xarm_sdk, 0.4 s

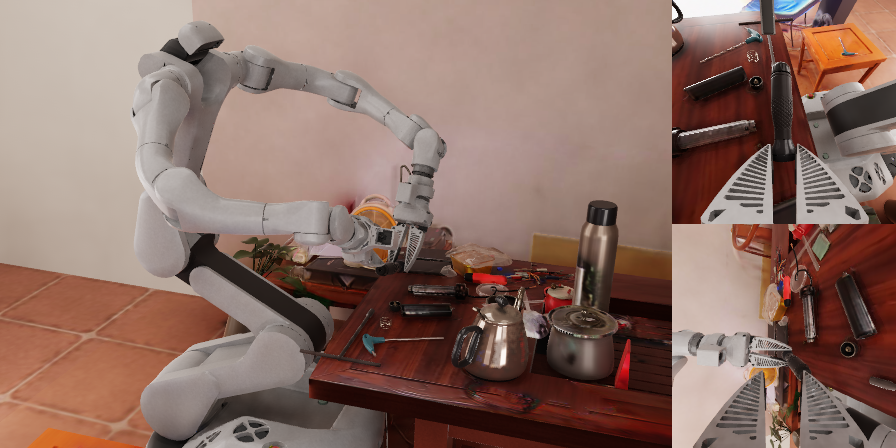R 491 -52 147, 8 86 -50, 3 -50 -86, 51. L 497 105 47, -7 -54 -84, -99 16 -1, 32. Camera 967 -1666 827, -32 88 -34, 94 34 0
right.set_servo_cartesian([491.0, -51.7, 147.5, -119.9, -4.0, -3.2])
right.set_gripper_position(359)
left.set_servo_cartesian([497.5, 104.7, 47.1, -179.2, -32.8, -99.4])
left.set_gripper_position(225)

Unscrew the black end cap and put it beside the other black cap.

right.set_servo_cartesian([490.7, -51.5, 147.4, -119.8, -3.9, -3.2])
right.set_gripper_position(357)
left.set_servo_cartesian([507.7, 102.3, 63.4, -178.7, -44.9, -98.6])
left.set_gripper_position(0)
